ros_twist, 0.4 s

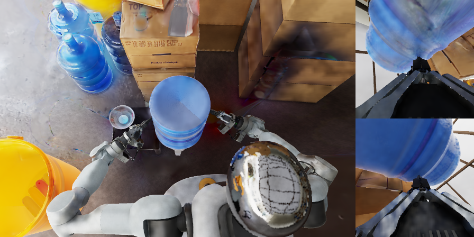R 443 -19 490, 27 86 44, -63 -19 75, 0. L 424 257 496, 49 -83 28, 74 22 -64, 0. Camera 33 169 1514, 35 -4 -94, -10 -99 0

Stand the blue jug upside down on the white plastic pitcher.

right_twist: {linear: {x: -0.002, y: -0.001, z: -0.011}, angular: {x: -0.01, y: 0.00, z: 0.01}}
right_gripper: {position: 0.000}
left_twist: {linear: {x: -0.001, y: -0.001, z: -0.012}, angular: {x: 0.00, y: 0.00, z: -0.01}}
left_gripper: {position: 0.000}
